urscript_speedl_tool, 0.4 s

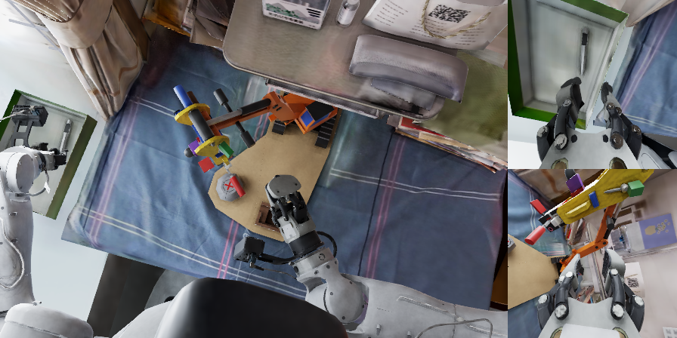R 39 889 117, -44 7 89, 30 -93 22, 40. L -478 1111 217, 1 94 33, 100 0 -3, 33. Camera 1192, 0 99 16, 100 0 0

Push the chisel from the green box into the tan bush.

speedl(in_tool([-0.005, -0.070, -0.022, -0.04, 0.19, -0.43]), a=5) # right
rq_move(169) # right
speedl(in_tool([-0.003, -0.048, 0.113, -0.10, -0.24, 0.32]), a=5) # left
rq_move(182) # left
